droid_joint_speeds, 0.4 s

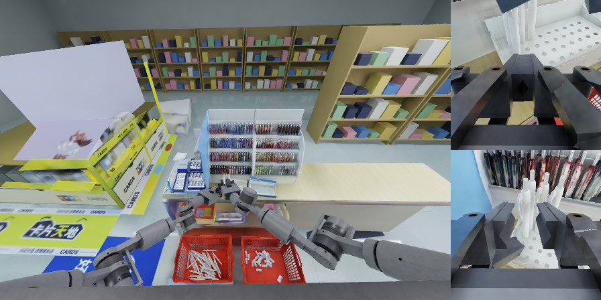R joints 134 -107 -110 -40 -41 33 60, 734 15 116, 85 22 -49, 25 -97 -1, 25. L joints 58 108 -69 -36 36 12 -43, 720 35 51, 69 -48 -55, -57 -82 -1, 0. Torso joints 59. Base. Camera 101 1 886, 78 1 -63, -1 -100 -2

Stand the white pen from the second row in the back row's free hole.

[0.11, 0.00, -0.01, 0.15, 0.00, -0.03, 0.07, 0.64, 0.00, 0.00, 0.02, -0.01, -0.05, 0.05, 0.00, 1.00, 0.000, 0.000, 0.000, 0.000]
